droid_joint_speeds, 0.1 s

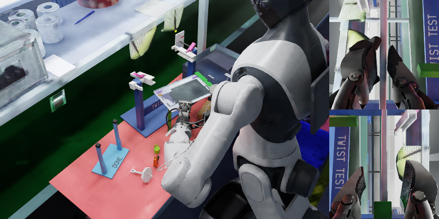R joints -52 -32 -12 -130 -160 18 44, 249 -2 232, 69 73 1, 0 0 100, 43. L joints 103 -23 -57 -121 143 30 8, 292 115 232, 56 -83 0, -1 0 -100, 7. Camera -311 890 1140, 49 -52 -69, -73 -69 0

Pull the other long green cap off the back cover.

[0.18, 0.33, 0.01, -0.06, 0.28, 0.20, -0.39, 0.64, 0.00, 0.00, 0.00, 0.00, 0.00, 0.00, 0.00, 1.00]
